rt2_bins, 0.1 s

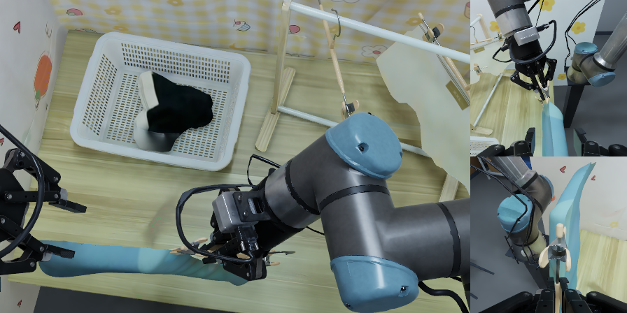R 228 85 438, -32 52 -79, 91 40 -10, 9. L 216 246 583, -4 -64 -76, -100 5 1, 48. Camera 124 40 1255, 29 4 -96, 12 -99 0

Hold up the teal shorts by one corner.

0 127 132 133 133 130 127 254 128 128 128 128 128 128 116
